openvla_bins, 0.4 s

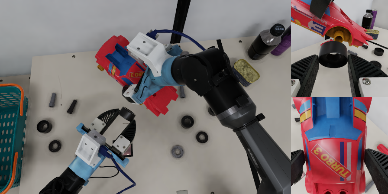R -15 -60 547, -47 -5 88, 59 -76 28, 95. L -60 62 574, 58 -70 42, 81 55 -21, 44. Camera 723, -1 -33 -94

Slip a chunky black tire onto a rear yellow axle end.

128 128 128 128 128 128 143 138 124 129 133 133 128 79
